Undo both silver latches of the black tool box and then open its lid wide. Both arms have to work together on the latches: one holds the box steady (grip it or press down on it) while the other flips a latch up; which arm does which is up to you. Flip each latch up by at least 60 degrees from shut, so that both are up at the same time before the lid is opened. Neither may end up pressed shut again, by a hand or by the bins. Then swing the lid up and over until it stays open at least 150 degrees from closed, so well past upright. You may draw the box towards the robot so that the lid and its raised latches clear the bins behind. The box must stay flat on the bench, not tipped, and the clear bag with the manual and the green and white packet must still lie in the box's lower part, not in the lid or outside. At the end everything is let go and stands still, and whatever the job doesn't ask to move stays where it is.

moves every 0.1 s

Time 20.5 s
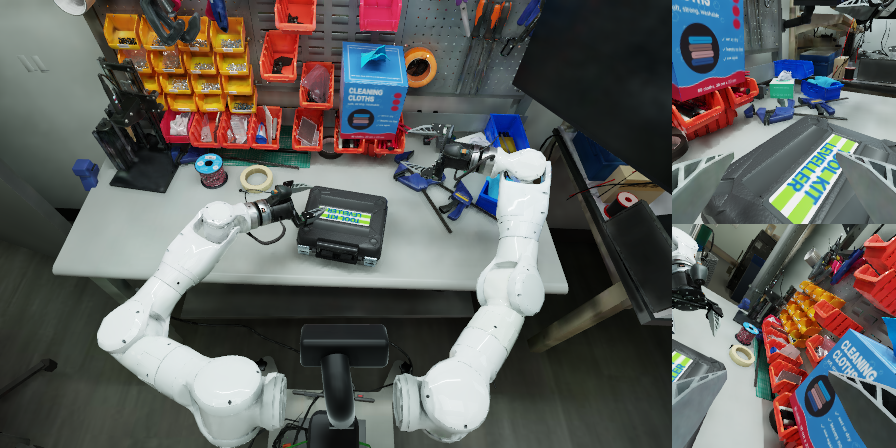C556 R552685433407514535520440578079e601695332 L494724418585525547548502412079e397708311

R498509488498501500489 L503500497500502501491
R496517476496502500489 L506501495499503503491
R499525471495502499494 L507500495499503503495
R500526472495503498487 L508499494499504503488
R498525471495503499488 L508500492499505504488
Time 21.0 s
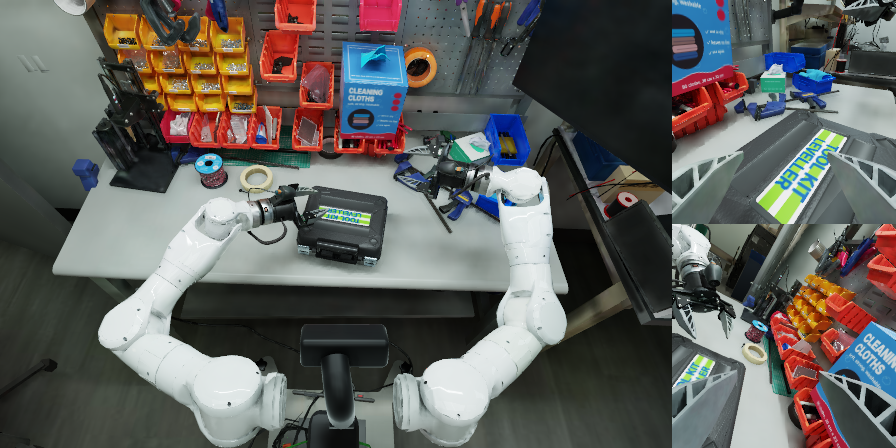C556 R549693422409517537523446581061e613703319 L497725415586530542543502410063e398707313

R498525469494502499494 L509499493499505503494
R500519479496502499500 L506499496499503502500
R500517480497502499487 L506500496499503502489
R497520475495502499487 L507501494499504503489
R497524471494503499493 L508501494499504504494
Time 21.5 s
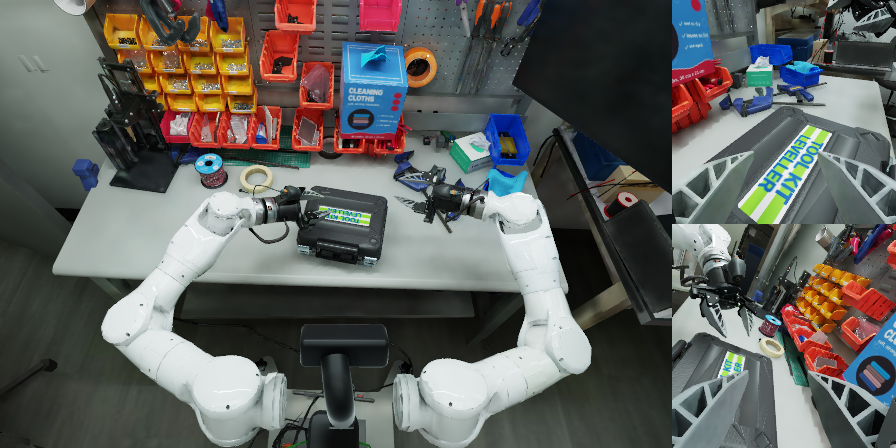C556 R547702409410521539526452584046e621704304 L500725412587535535537502407049e399706315

R499517480496502499500e512492474 L506500496500502502500
R499518479496502499487 L506499496500503502488
R497518475496503500487 L508501493499504503488
R497524470495502499494 L509499493499504503494
R499518479496502499500 L506499495499503502500
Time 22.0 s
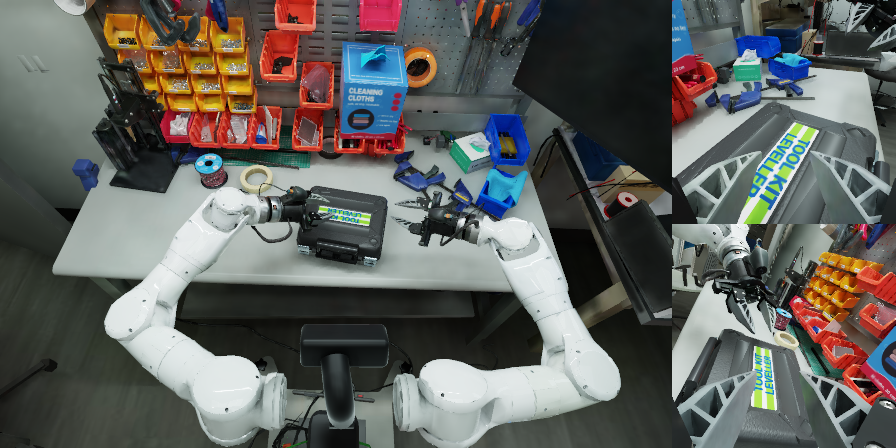C556 R545711397412524541529458586033e627699290 L503725409587539530531503405038e401705318

R499517480496502499488 L506500496500503503489
R497519474495502499488 L507501495499504504489
R497524470494503499493 L509500493499505503494
R499517480496502499500 L506499496500503502500
R499518480496502499488 L505501496499503502489
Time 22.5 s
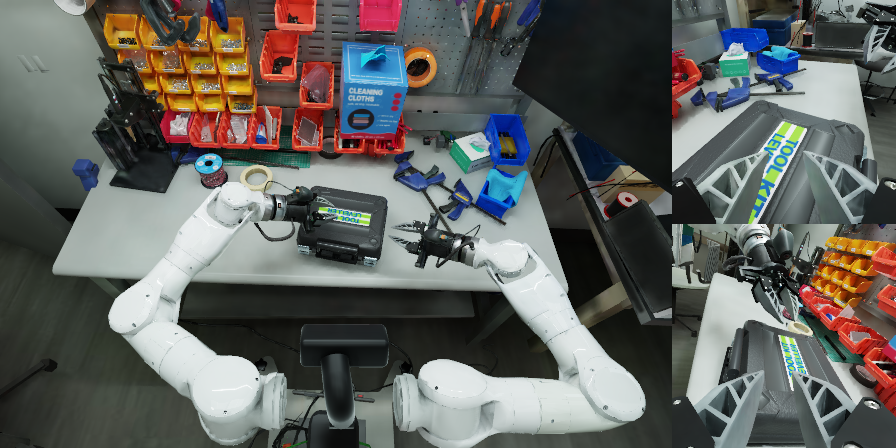C556 R543720386414527543532464588019e628691279 L506726406587544524525503403024e403703320

R496519476495502500488 L507501494499504503489
R496525470494502499494 L508501494499504504494
R498517481496502499500 L506500496499503503500
R498521486496502499500 L506501496499503502492
R496527486495503500500 L506503495499504503492
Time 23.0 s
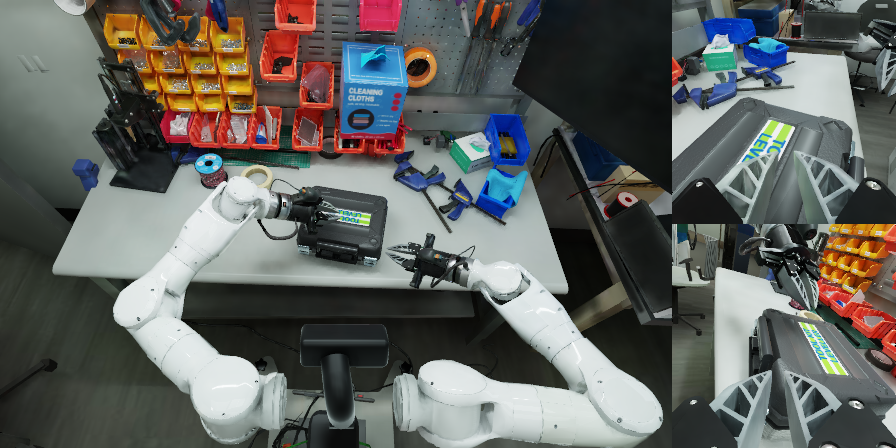C556 R541730376416531544535470589009e628684272 L509727404585549517519502402010e405702323

R494534482494502499500 L507504494499504504500
R496522488496501499500 L505501496500503502500
R497523496497501500491 L505503497500503502492
R496531501497502500491 L504508497499504503492
R494535500496502500500 L506508496498504503500
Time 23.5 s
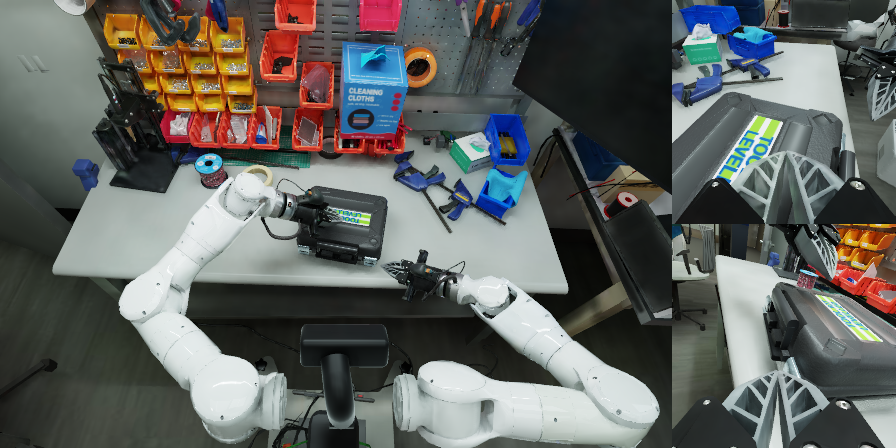C556 R539745372418535545538476589000e628686273 L511730401584554511513501401000e407701326

R495525499497501500500 L504505498499503503500
R497520500498501500500 L502505499
R498518503498501500500 L501507500500501501500
R498517502 L501508500499502501500
R498514502499501500500 L501507499
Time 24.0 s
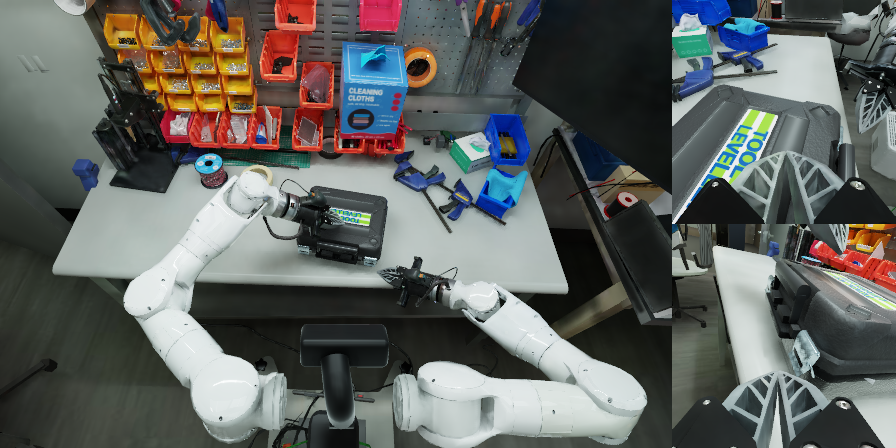C556 R538754373418537545539479589000e628690277 L512733401583556508509500400000e409701328

R498511501 L501505500
R498509501499500500500 L500504500500501501500
R499508502 L500505500
R499508501499500500500 L501503500
R499509500 L501503500500501501500
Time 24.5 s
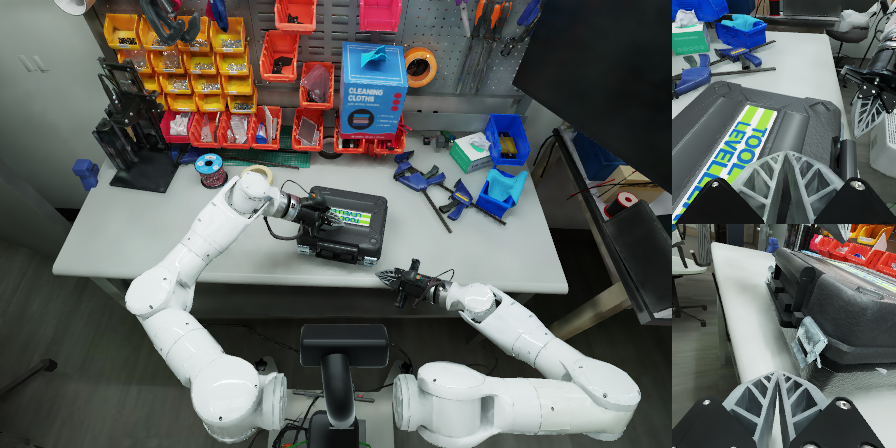C556 R537758374418537544540480590000e628693279 L512734401582557507508500400000e409701328

R499508501499501500500 L501504500
R500504501
hold
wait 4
R491504511 L498509500
R482507522 L496518499
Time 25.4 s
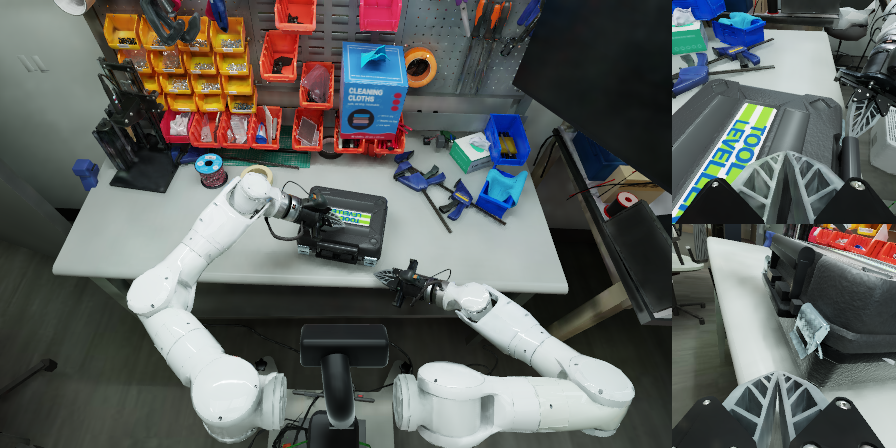C556 R535762377419539545541481589000e628696281 L512737401582557506507501400000e410701329

R480502524 L496520499
R485498521 L497515499
R492493512 L499512500
R496490504 L498513500
R499489499 L498513500
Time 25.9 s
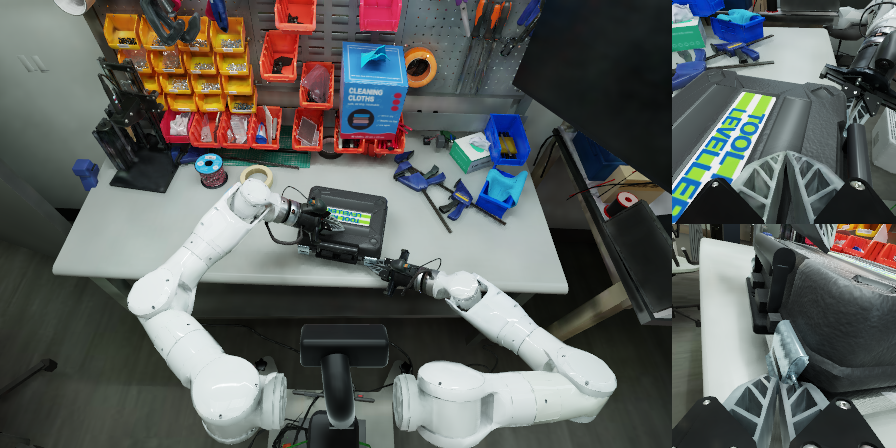C556 R531761383419538545541481589000e627703286 L512740401583556506507501400000e410703328

R499488497 L497513499
R497486495 L497513499
R495484494 L497513499
R494480494 L497513499
R494477494 L497513499
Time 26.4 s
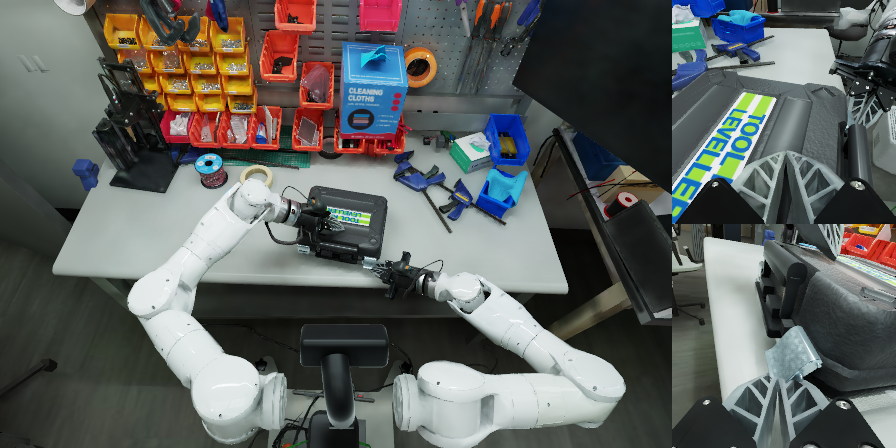C556 R531758379419540544540482590000e628699283 L512740401583556507507502400000e410703328

R495474495503500502500 L497513498
R497476496 L498513497
R502479489 L498513497
R505483480 L498513497
R505480481 L493496496
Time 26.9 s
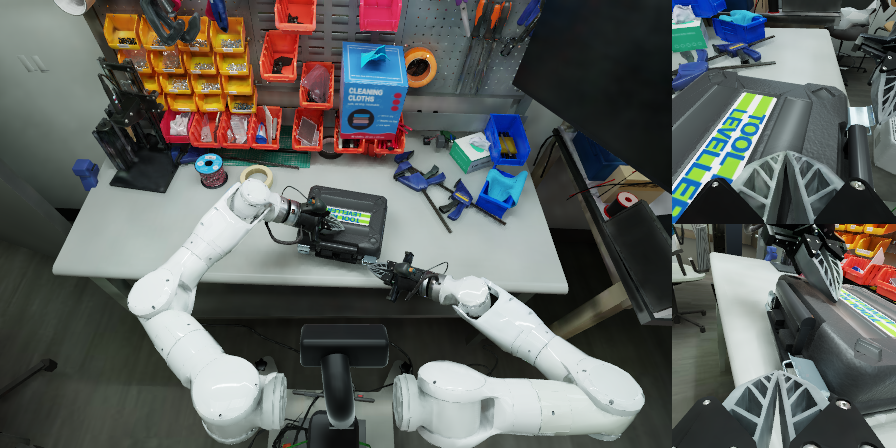C556 R531747373419537545541481589000e628691277 L511740401583556506507501400000e409703327

R504478484499500499500 L488478494
R500473493497500498500 L477477491502501499500
R498472501494501497500 L470482489506501495500
R495471504496501497500 L467495489504500496500
R490476510497500498500 L467499488503500496500
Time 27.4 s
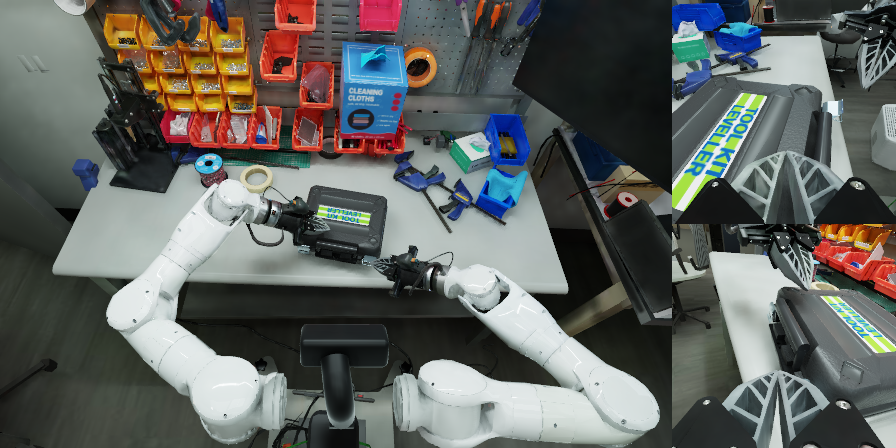C556 R531736372422545543542487590000e628687275 L500733396585552507505506400000e401701319

R486482515495500498500 L467500486504500495500
R484483518495500499500 L465502486504500495500
R481487520497500500500 L465503486504500495500
R480493522497500499500 L465502486504500495500
R480495522497499499500 L466503486503500496500
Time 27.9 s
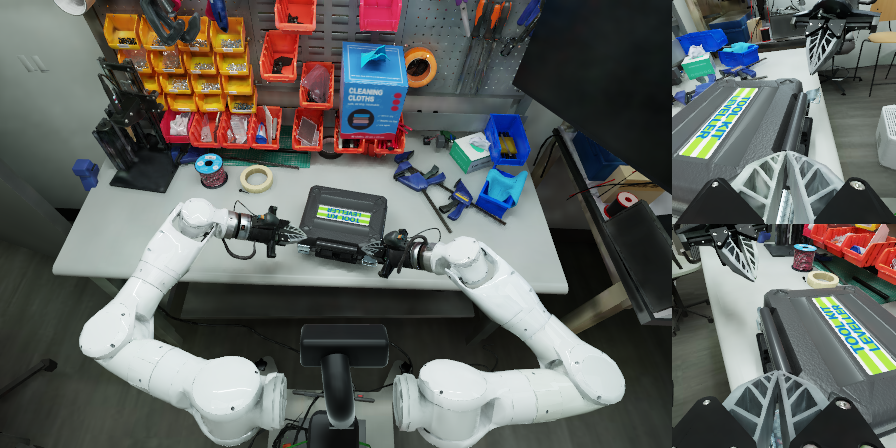C556 R524733382425553540544494590000e626700290 L483733389590543510503515401000e393701306

R479493523498499500500 L470512488503500496500
R479495524497500500500 L473522489503500496500
R481496521497500499500 L476525490502499497500
R482498520498500499500 L488530495
R482499519498499500500 L498533499
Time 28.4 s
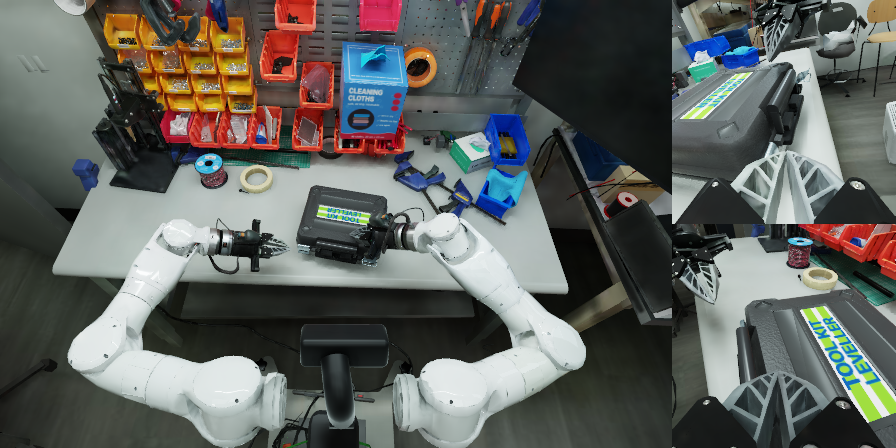C556 R516733393426557537544499590000e620708307 L474743385592538512504520402000e391701299

R484500518 L503533499
R488499512499500500500e492495516 L502522499
R491501507e496492510 L502517500
R494501508 L502516501
R494502507 L502516499
